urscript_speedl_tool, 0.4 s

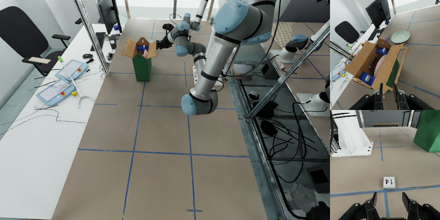R 223 929 1550, -11 64 -76, -99 0 14, 66. L -42 661 1048, -53 72 45, 84 37 39, 29. Camera 996, 1 83 57, 100 -1 0

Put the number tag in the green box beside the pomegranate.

speedl(in_tool([0.000, 0.000, 0.000, 0.00, 0.00, 0.00]), a=5) # right
rq_move(65) # right
speedl(in_tool([-0.007, 0.022, -0.003, 0.06, 0.07, 0.38]), a=5) # left
rq_move(171) # left
